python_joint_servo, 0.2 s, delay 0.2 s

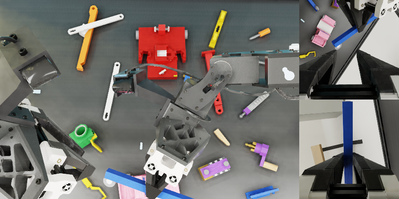R joints 4 3 12 62 60 -2, -138 -7 258, -75 42 -51, 47 -20 -86, 10. L joints -23 -16 7 14 62 -71, -108 81 354, -3 -62 -78, -67 -57 48, 29. Camera -149 -10 780, 27 2 -96, 3 -100 -1
right.servo_j([0.063, 0.046, 0.208, 1.091, 1.044, -0.034])
right.gripper.move(0.010)
left.servo_j([-0.393, -0.283, 0.129, 0.241, 1.088, -1.247])
left.gripper.move(0.029)

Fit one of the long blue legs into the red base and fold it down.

right.servo_j([0.037, 0.029, 0.292, 1.253, 0.999, -0.499])
right.gripper.move(0.000)
left.servo_j([-0.382, -0.288, 0.130, 0.228, 1.078, -1.231])
left.gripper.move(0.028)
